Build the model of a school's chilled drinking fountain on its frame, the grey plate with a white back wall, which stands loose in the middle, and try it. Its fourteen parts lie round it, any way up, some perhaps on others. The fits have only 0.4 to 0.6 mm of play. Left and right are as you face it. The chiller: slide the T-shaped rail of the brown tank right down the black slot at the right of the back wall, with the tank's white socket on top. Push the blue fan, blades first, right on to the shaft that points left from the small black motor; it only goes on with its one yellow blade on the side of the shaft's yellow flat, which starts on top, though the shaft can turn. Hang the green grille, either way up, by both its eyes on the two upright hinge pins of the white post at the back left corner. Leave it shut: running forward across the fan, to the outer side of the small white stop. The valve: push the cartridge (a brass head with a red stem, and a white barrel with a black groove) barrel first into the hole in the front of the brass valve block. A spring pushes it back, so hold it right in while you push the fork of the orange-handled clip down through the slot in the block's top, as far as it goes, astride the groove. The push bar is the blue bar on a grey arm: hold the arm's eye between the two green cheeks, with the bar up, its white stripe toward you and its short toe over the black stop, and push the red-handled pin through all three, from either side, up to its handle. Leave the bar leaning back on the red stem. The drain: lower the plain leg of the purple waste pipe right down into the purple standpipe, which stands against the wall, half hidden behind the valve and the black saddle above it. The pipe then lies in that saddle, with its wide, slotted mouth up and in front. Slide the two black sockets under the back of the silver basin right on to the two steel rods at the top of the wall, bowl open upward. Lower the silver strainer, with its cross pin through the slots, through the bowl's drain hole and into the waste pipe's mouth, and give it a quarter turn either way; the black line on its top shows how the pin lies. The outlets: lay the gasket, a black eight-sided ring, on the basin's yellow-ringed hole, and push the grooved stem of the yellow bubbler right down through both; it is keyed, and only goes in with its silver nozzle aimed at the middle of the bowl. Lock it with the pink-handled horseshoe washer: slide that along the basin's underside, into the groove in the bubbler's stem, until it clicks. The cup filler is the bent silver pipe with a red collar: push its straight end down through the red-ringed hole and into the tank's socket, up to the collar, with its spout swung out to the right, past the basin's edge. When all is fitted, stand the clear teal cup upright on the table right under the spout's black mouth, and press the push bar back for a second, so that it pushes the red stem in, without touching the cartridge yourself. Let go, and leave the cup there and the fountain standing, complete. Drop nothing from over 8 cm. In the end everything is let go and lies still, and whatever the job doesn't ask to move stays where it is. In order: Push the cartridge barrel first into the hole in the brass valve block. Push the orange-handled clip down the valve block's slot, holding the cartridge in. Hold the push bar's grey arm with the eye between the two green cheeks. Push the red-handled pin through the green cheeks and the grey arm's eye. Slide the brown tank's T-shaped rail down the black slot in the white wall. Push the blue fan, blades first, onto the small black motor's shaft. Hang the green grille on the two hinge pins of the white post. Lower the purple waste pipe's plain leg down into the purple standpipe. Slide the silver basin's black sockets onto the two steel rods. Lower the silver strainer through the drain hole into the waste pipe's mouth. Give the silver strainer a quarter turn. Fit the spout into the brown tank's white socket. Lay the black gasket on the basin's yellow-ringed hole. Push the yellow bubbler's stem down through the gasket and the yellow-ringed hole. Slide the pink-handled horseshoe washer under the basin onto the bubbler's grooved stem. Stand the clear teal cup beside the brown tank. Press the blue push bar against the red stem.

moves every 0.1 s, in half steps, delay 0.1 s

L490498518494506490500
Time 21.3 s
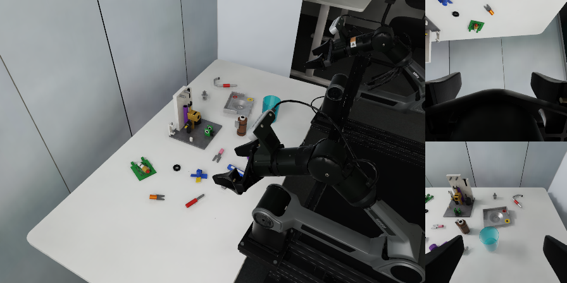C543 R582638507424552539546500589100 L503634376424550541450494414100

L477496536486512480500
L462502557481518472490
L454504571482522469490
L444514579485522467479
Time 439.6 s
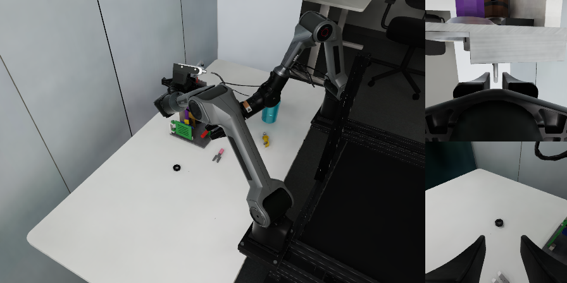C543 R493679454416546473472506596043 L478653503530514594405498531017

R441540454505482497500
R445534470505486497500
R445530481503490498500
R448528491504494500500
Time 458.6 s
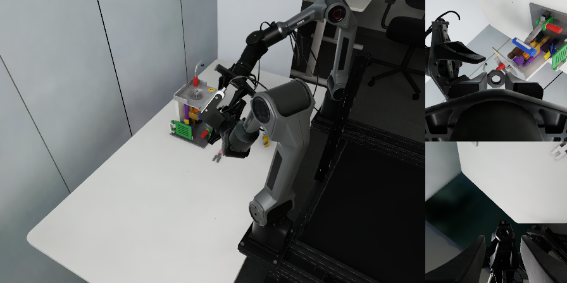C543 R505651460452551428578562492044 L503654452488526596439574472025

hold
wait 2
R494508490
R490516483
R487518478
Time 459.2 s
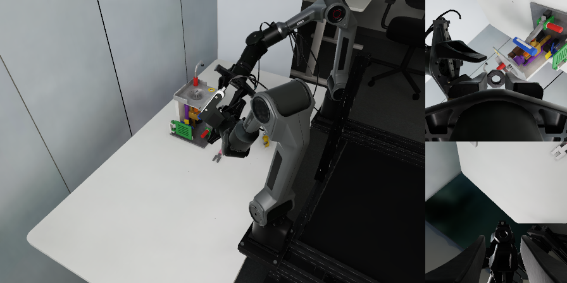C543 R505652459452551428578562491044 L503654453488526596439574472025

R488512484
R488508484
R487506486
R486508485
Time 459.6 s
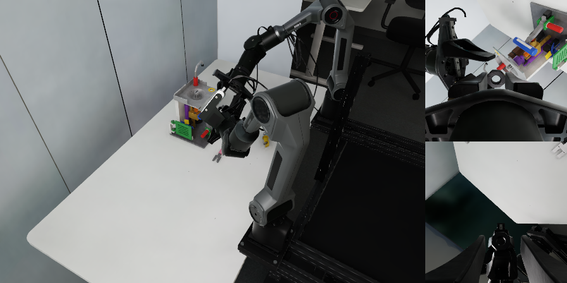C543 R504654457453551428579561491044 L503654453488526596439574472025

R487504489
R486502487
R483500487
R484498488
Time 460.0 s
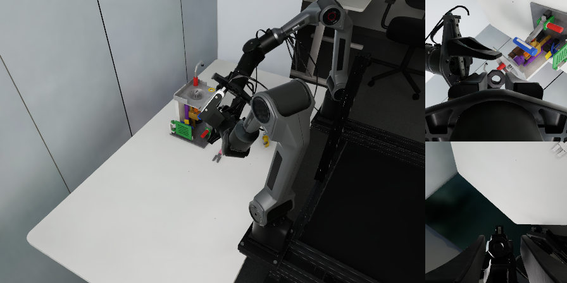C543 R503656455453551428579560491044 L503654453488526596439574472025

R486496492
R488494495
R489492497503502505460
R492492498502502503460
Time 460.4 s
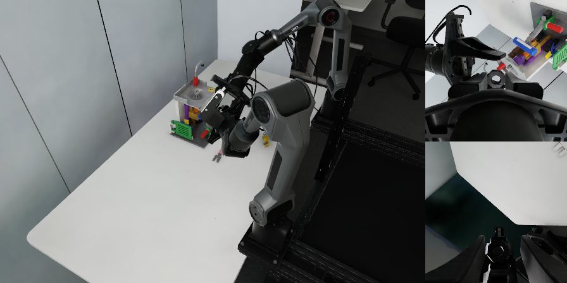C543 R503657454453551428579560491044 L503654453488526596439574472025

R494492497502500503471
R495494496502500503491
R498494497
R498496497
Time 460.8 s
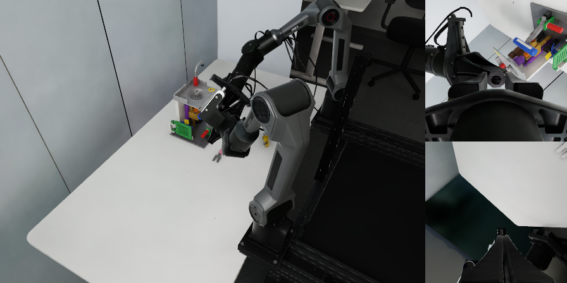C543 R501657454452551429579561491000 L503654453488526596439574472025

R501494497
R501494497
R501496497
R501496497
R501496497
R501496497
R501496497
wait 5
R502500499500500500540
R500500500500500500540
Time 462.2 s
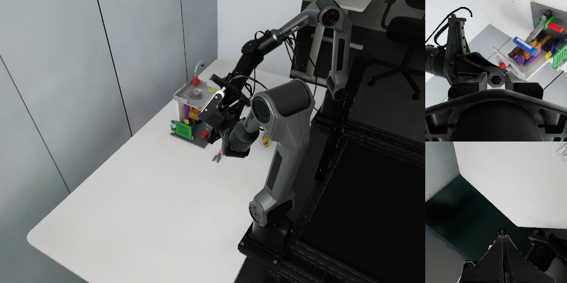C543 R501657454451552430578562491006 L503654453488526596439574472025

R518482522500498500533
R536468546499498498513
R532478546
R518502538500504493500
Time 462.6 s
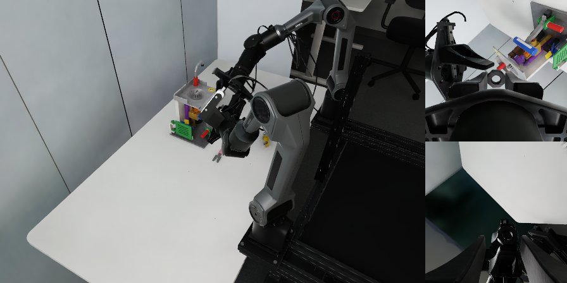C543 R504650456452549428576565493044 L503654453488526596439574472025

R510520524501504490500
R507524519501504490500
R502524520502506492500
R500522521500506493500
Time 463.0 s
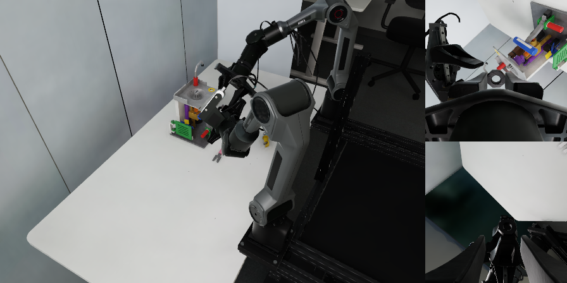C543 R505649457453549427577564494044 L503654453488526596439574472025

R500520516501506495500
R500516512501504495500
R499512505
R498508504
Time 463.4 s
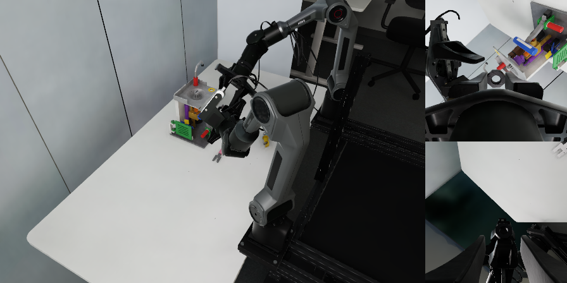C543 R506650459453551428578562493044 L503654453488526596439574472025

R497504502
R497502502
hold
hold
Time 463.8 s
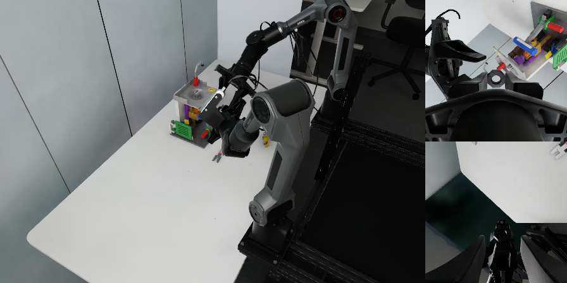C543 R505651459453551428578561492044 L503654453488526596439574472025

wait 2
R514496524501502502500
R528496551 L501500502
R543494565503502505500
R552490562502498508500
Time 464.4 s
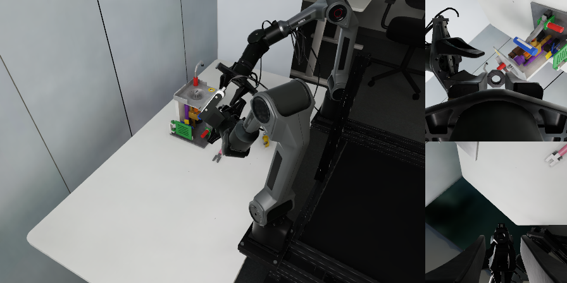C543 R507652465451552430579561490044 L503654453488526596439574472025

R543494538502496508500
R532500519500496507500
R520498502499496505500 L516498512
R511494496499496505500 L534498522
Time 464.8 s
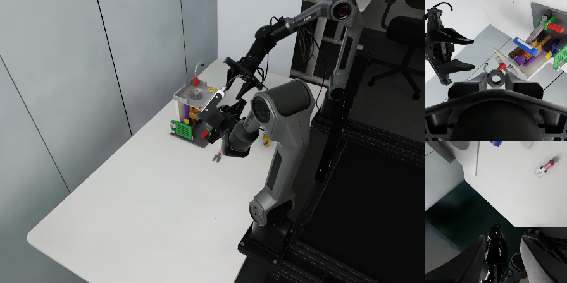C543 R512653473449552432577563490044 L503654453488526596439574472025

R508488493 L539498542
R505488493 L533498557
R505488493 L521500555
R505488493 L511502547
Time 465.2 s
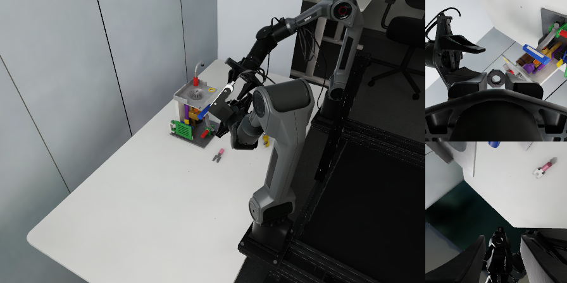C543 R513653473449552432577564491044 L510654460489526596439574473025

R503490494 L502504527
R502494496 L500504512
L499502503
hold
